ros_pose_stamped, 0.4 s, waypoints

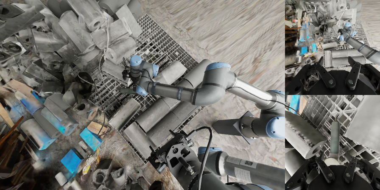R 746 177 105, -21 23 -95, 72 -62 -31, 82. L 375 303 676, 50 0 -87, -1 -100 -1, 88. Camera 458 331 1204, 17 -14 -97, -61 -79 1
right_pose: {position: {x: 0.7456, y: 0.1766, z: 0.1054}, orientation: {x: -0.899, y: -0.410, z: 0.046, w: 0.150}}
right_gripper: {position: 0.0821}
left_pose: {position: {x: 0.3755, y: 0.3034, z: 0.6756}, orientation: {x: -0.966, y: 0.005, z: -0.258, w: 0.002}}
left_gripper: {position: 0.0876}

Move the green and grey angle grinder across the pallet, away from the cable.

right_pose: {position: {x: 0.7375, y: 0.1841, z: 0.0674}, orientation: {x: -0.901, y: -0.405, z: 0.046, w: 0.150}}
right_gripper: {position: 0.0826}
